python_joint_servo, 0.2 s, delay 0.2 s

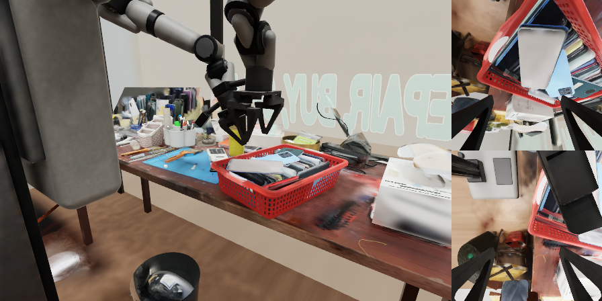R joints -54 73 -75 -142 -6 58 -57, 297 -175 224, -2 1 -100, 100 1 -2, 89. L joints -70 16 -89 -90 -104 -40 -6, 386 -93 184, 17 -38 -91, 91 41 0, 89. Camera -165 -428 349, 77 56 -30, 59 -81 0
right.servo_j([-0.946, 1.278, -1.313, -2.477, -0.103, 1.014, -1.003])
right.gripper.move(0.089)
left.servo_j([-1.224, 0.276, -1.546, -1.577, -1.820, -0.698, -0.104])
left.gripper.move(0.089)

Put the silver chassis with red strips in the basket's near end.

finish()
